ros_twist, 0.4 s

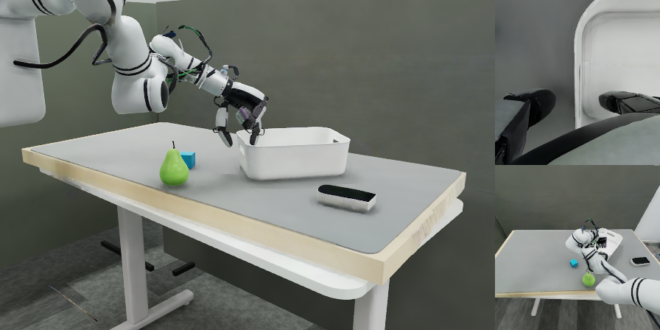R 443 -7 83, 0 0 -100, 62 -79 0, 45, tips -10 33 155, -10 103 163, -17 65 85, -34 67 76, -52 69 66. Camera -564 -546 347, 85 44 -28, 46 -89 0

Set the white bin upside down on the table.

twist: {linear: {x: -0.001, y: 0.001, z: -0.004}, angular: {x: 0.00, y: 0.00, z: 0.00}}
gripper: {position: 0.043}
thumb: {thumb_x: 0.000, thumb_y: 0.000, thumb_z: 0.000}
index: {index_x: 0.000, index_y: 0.000, index_z: 0.000}
middle: {middle_x: 0.000, middle_y: 0.000, middle_z: 0.000}
ring: {ring_x: 0.000, ring_y: 0.000, ring_z: 0.000}
little: {little_x: 0.000, little_y: 0.000, little_z: 0.000}
